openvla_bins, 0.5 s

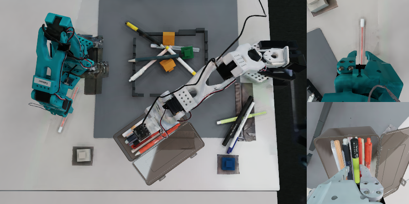R 17 65 823, -20 31 93, 53 83 -16, 17. L -227 20 841, 1 18 98, -94 -34 7, 17. Camera 863, -4 -16 -99

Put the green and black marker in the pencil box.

128 125 115 129 130 127 38 128 128 128 128 128 128 37
